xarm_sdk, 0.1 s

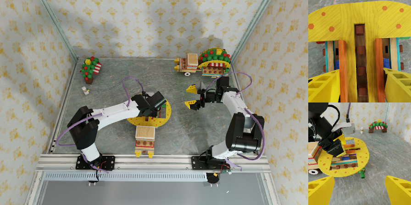R 298 -180 198, 19 95 -26, 98 -20 -2, 74. L 265 32 115, 47 -1 -88, -6 -100 -2, 56. Camera -165 3 954, 49 -1 -87, 0 -100 1
right.set_servo_cartesian([298.1, -180.2, 198.2, -176.2, -75.1, 74.8])
right.set_gripper_position(674)
left.set_servo_cartesian([264.8, 31.8, 115.4, -178.5, -28.3, -4.3])
left.set_gripper_position(510)

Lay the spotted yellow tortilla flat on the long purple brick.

right.set_servo_cartesian([298.1, -180.2, 198.2, -176.9, -75.1, 75.5])
right.set_gripper_position(666)
left.set_servo_cartesian([264.2, 31.8, 97.5, -176.3, -26.2, -5.3])
left.set_gripper_position(137)
